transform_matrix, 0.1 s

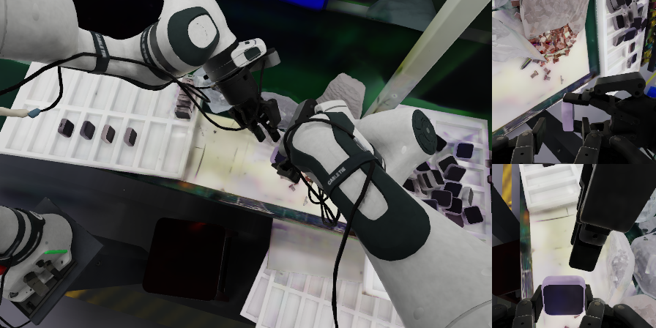R 508 -11 164, -11 53 -84, 98 18 -2, 49. L 520 37 202, -14 -70 -70, 13 -71 69, 46. Camera 245 -95 853, 27 20 -94, 58 -81 0
right matrix: -0.139 0.984 -0.112 0.508 0.832 0.177 0.526 -0.011 0.538 -0.020 -0.843 0.164; gripper: 0.049
left matrix: 0.982 0.126 -0.137 0.520 -0.006 -0.713 -0.701 0.037 -0.186 0.689 -0.700 0.202; gripper: 0.046

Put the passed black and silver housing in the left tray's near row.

right matrix: -0.148 0.984 -0.098 0.513 0.819 0.177 0.545 -0.007 0.554 0.001 -0.833 0.163; gripper: 0.009
left matrix: 0.982 0.127 -0.143 0.522 -0.009 -0.716 -0.698 0.036 -0.191 0.687 -0.702 0.200
